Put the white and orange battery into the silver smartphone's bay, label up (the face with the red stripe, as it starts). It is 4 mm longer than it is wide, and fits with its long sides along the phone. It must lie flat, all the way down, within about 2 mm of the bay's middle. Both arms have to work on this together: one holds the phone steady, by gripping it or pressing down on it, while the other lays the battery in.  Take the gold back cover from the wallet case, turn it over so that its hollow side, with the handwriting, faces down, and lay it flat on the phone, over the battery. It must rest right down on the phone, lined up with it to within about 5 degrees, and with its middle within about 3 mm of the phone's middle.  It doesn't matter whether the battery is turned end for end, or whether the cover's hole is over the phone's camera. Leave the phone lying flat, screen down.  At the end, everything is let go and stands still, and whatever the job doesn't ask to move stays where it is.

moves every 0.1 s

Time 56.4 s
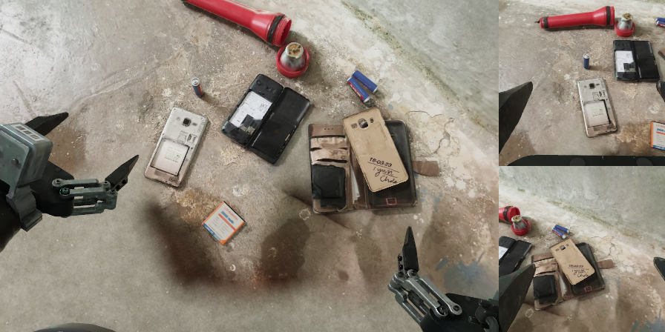C578 R554615256518556581598499479102e528544111 L456622286541561568586500448102e382542164

R496503503499500502500 L506507498497501502500
R492506506498500503500 L513514496494503505500
R486507510497499505490 L521520494491504507490
R484509511497499506490e510512510 L524523493489505508490e500526529
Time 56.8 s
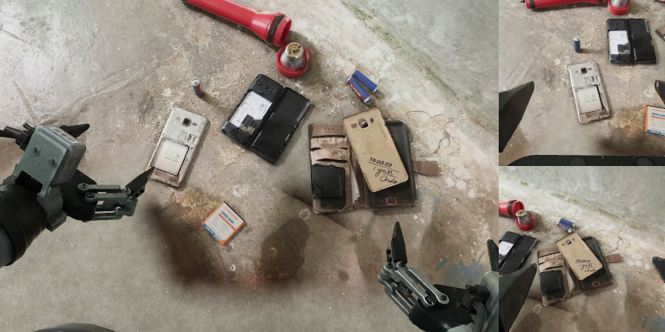C578 R551618258515560579598503479097e528546113 L461630283538572558583501445097e383548168

R488506510498500504492e513509508 L520517495492504506493e497521528
R488508509497499504491 L520517494493505506491
R484510510497499505493 L522523489490505508493
R488507509498499504495 L519518493492504506495
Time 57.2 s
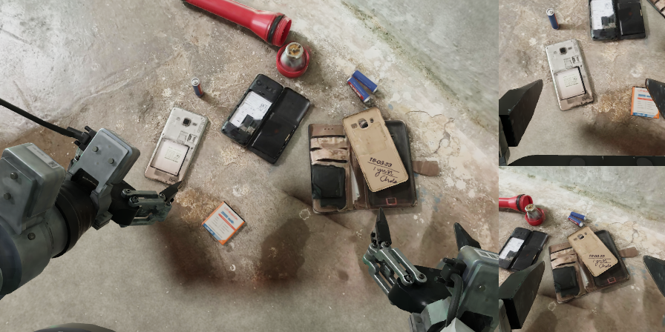C578 R546622262510564576598508480087e531551117 L468638279533582546580501441086e381556184

R487508509498500505491e509510510 L519518492492505507492e456507608
R486509510497500505493e512511512 L519523488490506509493e471506619
R487507509497499504494 L518519490492506508495e492506589
R487507509497499504492 L517519492493507508492
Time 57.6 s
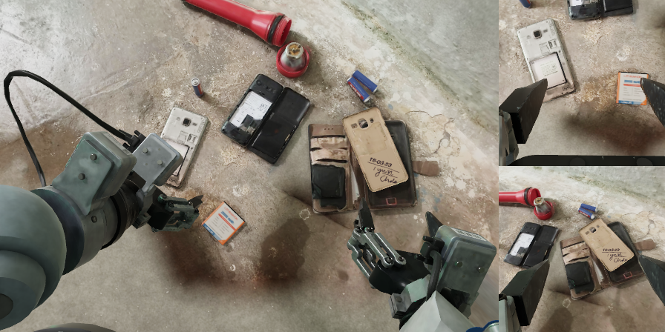C578 R541625265506567574597514480079e534554121 L475646274527591532577500436079e372559220

R486509510497499505493 L519523485490506508493
R487508509498499505495e513509512 L514518492494505507495
R489507508498499504491e518507511 L513517493497504505491
R491507507498499503492 L513518487496503504492e518507521
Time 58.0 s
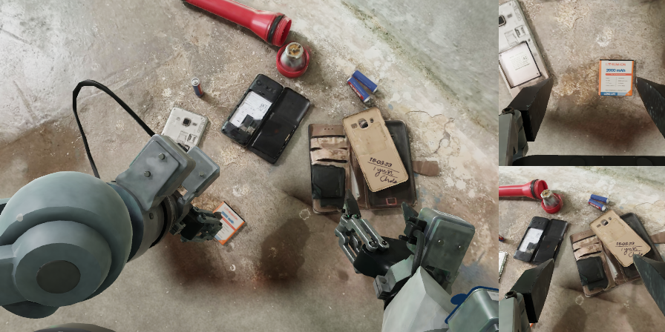C578 R536628268501570571596519480070e537558125 L481653269521595522573500432069e379562237

R490505507498500503494 L512517487496502503494e517506519
R492505506498500502500e512505509 L509513493
R494503505e518503508 L506509495499501502500
R497502504499499501500 L505508495e508500516
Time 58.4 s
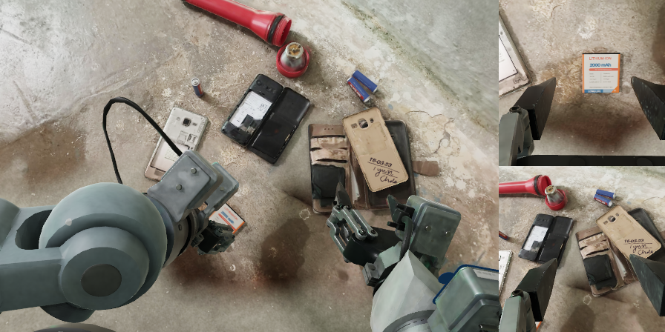C578 R534630270499572570596521479066e541560128 L484658265519596519572500430066e384564240

R495502503 L505506497e506497521
R497502503 L503506498
R496502502500500501500e516500505 L503505497
R497502502499500501500e521499506 L504505496e505497515
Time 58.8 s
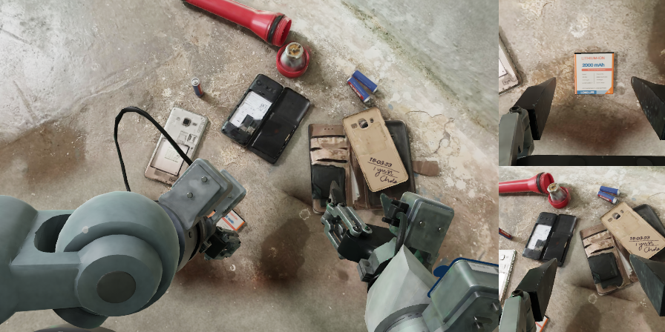C578 R532631270498572569595523479066e543560129 L486660263518597518571500430066e386564245

R498501503 L504505497e506495520
R496501503500499501500 L502505499
R498501501 L501503500
Re509499502 Le501498506
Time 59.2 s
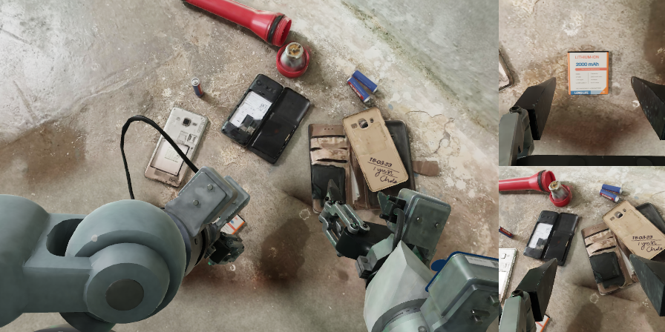C578 R531631271497573568595524480066e546560131 L487662262518597518571500430066e388563250

Re508499502 Le501498506
L500500502
hold
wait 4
L499511501
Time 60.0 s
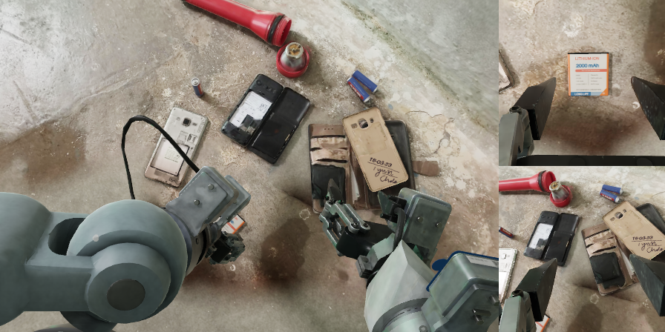C578 R532631271496573568595524480066e548560131 L487662262518597518572500430066e388562251

L498520501
L497522500
L498518499e506498511
L499514499e506497513
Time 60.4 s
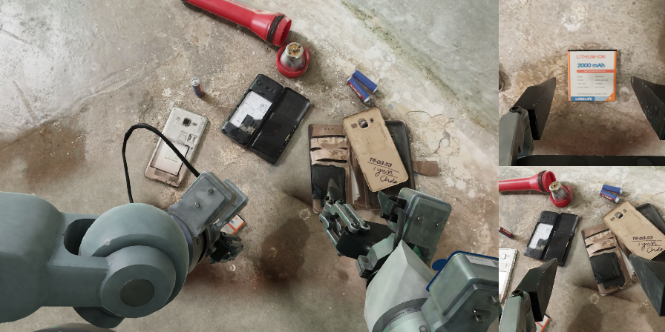C578 R532631271496573568595524480066e548560131 L486670262518597519572500431066e390563253

L500511501
L500507500
L501506499
L501507499e504498508
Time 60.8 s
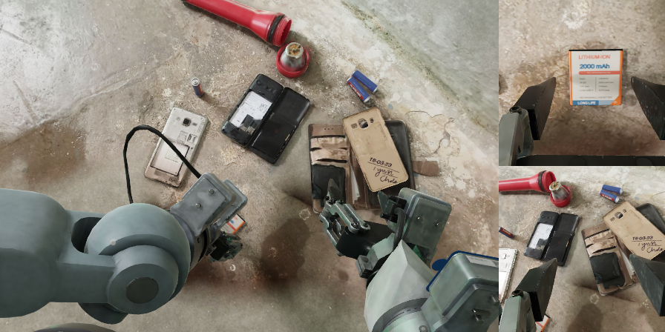C578 R532631271496573569595524480066e548560131 L486673263518597519572500430066e391562255

L501508499e505498509
L501507500
L501506499
L501504499
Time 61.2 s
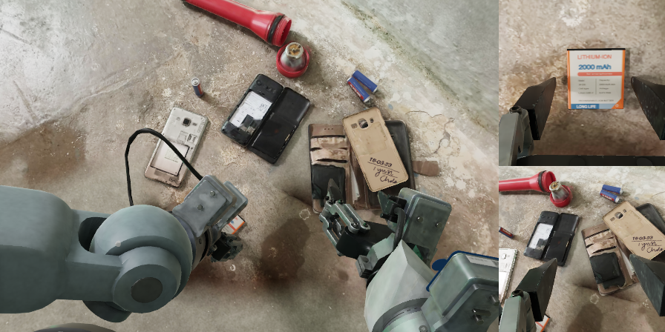C578 R532631271496573569595524480066e548560131 L486676263518597519572500430066e393562257

L501501499
L502500499
L502500499
L502500499
L502500499
L502499498
